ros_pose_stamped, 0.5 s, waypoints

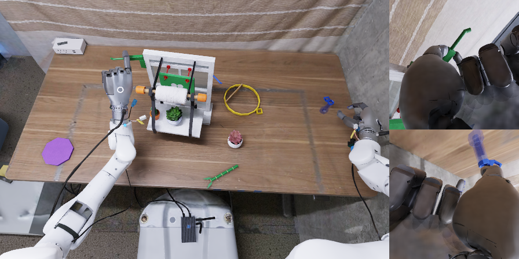R 596 -643 105, 69 28 -67, -37 93 0, 38, tips -37 -142 234, -34 -186 235, -14 -149 135, 6 -152 126, 27 -155 120. L 668 203 307, 98 18 0, -1 5 100, 13, tips -37 155 228, -38 174 228, -9 138 133, 10 140 129, 36 142 125. Camera 72 -47 947, 45 1 -89, 2 -100 0
right_pose: {position: {x: 0.5958, y: -0.6430, z: 0.1047}, orientation: {x: -0.174, y: 0.896, z: 0.077, w: 0.401}}
right_gripper: {position: 0.0375}
right_thumb: {thumb_x: -0.0369, thumb_y: -0.1420, thumb_z: 0.2339}
right_index: {index_x: -0.0341, index_y: -0.1856, index_z: 0.2346}
right_middle: {middle_x: -0.0143, middle_y: -0.1491, middle_z: 0.1346}
right_ring: {ring_x: 0.0058, ring_y: -0.1520, ring_z: 0.1260}
right_little: {little_x: 0.0270, little_y: -0.1552, little_z: 0.1200}
left_pose: {position: {x: 0.6675, y: 0.2030, z: 0.3072}, orientation: {x: 0.438, y: 0.554, z: 0.533, w: 0.467}}
left_gripper: {position: 0.0133}
left_thumb: {thumb_x: -0.0365, thumb_y: 0.1548, thumb_z: 0.2278}
left_index: {index_x: -0.0379, index_y: 0.1744, index_z: 0.2280}
left_middle: {middle_x: -0.0092, middle_y: 0.1379, middle_z: 0.1327}
left_ring: {ring_x: 0.0100, ring_y: 0.1396, ring_z: 0.1289}
left_little: {little_x: 0.0359, little_y: 0.1422, little_z: 0.1254}

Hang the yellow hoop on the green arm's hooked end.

right_gripper: {position: 0.0393}
right_thumb: {thumb_x: -0.0368, thumb_y: -0.1422, thumb_z: 0.2339}
right_index: {index_x: -0.0339, index_y: -0.1850, index_z: 0.2345}
right_middle: {middle_x: -0.0144, middle_y: -0.1491, middle_z: 0.1345}
right_little: {little_x: 0.0269, little_y: -0.1553, little_z: 0.1199}
left_pose: {position: {x: 0.6642, y: 0.2061, z: 0.3055}, orientation: {x: 0.439, y: 0.555, z: 0.532, w: 0.465}}
left_gripper: {position: 0.0314}
left_thumb: {thumb_x: -0.0409, thumb_y: 0.1473, thumb_z: 0.2314}
left_index: {index_x: -0.0408, index_y: 0.1818, index_z: 0.2310}
